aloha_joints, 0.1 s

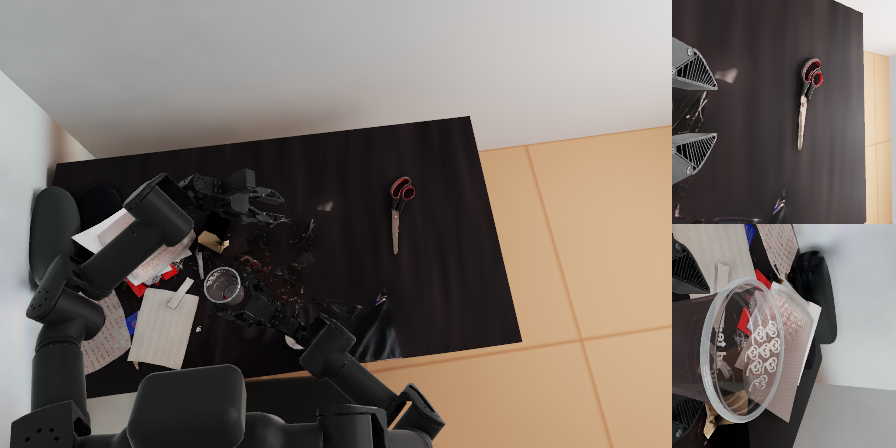R joints 3 -32 42 -113 -14 14 13, 358 73 86, 48 81 -34, 86 -51 0, 76. L joints -63 21 -61 -86 22 48 -53, 524 -82 214, 4 -71 -71, -100 -6 0, 39. Camera 117 -212 1386, 30 -1 -95, -3 -100 0
[-1.104, 0.375, -1.063, -1.507, 0.392, 0.830, -0.929, 0.36, 0.052, -0.555, 0.729, -1.964, -0.246, 0.238, 0.219, 0.70]

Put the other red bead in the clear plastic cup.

[-1.104, 0.375, -1.063, -1.507, 0.392, 0.830, -0.929, 0.37, 0.051, -0.550, 0.735, -1.938, -0.240, 0.218, 0.223, 0.69]
